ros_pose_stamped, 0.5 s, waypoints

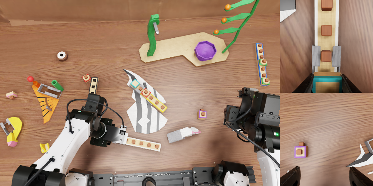R 212 -295 175, 48 -9 -87, -18 -98 0, 57. L 170 155 51, -9 -29 -95, -97 25 2, 31. Camera 44 46 888, 34 -2 -94, -6 -100 0
right_pose: {position: {x: 0.2122, y: -0.2951, z: 0.1746}, orientation: {x: 0.963, y: -0.089, z: 0.253, w: 0.023}}
right_gripper: {position: 0.0570}
left_pose: {position: {x: 0.1704, y: 0.1553, z: 0.0510}, orientation: {x: 0.606, y: -0.781, z: 0.086, w: 0.125}}
left_gripper: {position: 0.0307}

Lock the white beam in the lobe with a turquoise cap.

right_pose: {position: {x: 0.2121, y: -0.2950, z: 0.1745}, orientation: {x: 0.963, y: -0.093, z: 0.251, w: 0.019}}
right_gripper: {position: 0.0571}
left_pose: {position: {x: 0.1724, y: 0.1552, z: 0.0470}, orientation: {x: 0.606, y: -0.781, z: 0.085, w: 0.126}}
left_gripper: {position: 0.0000}
